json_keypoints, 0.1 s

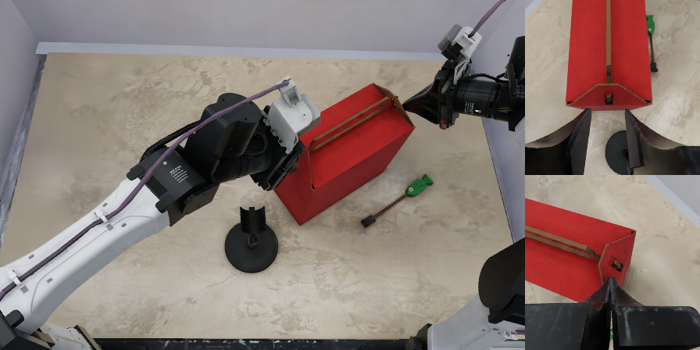R 442 -279 246, 49 75 -44, 81 -58 -8, 0. L 324 -50 254, 47 -73 -49, -84 -55 0, 37. Camera 13 10 862, 41 -3 -91, 0 -100 3
{"right": {"points": [382.6, -368.6, 298.8, 433.4, -272.8, 246.5, 449.7, -284.3, 245.0]}, "left": {"points": [266.7, 37.9, 312.8, 300.0, -65.0, 253.8, 347.3, -34.1, 253.6]}}

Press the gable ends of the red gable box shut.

{"right": {"points": [396.5, -406.5, 306.1, 435.8, -300.7, 255.4, 483.9, -336.6, 253.3]}, "left": {"points": [249.4, 65.5, 335.6, 264.6, -49.0, 276.9, 346.9, 3.8, 276.7]}}
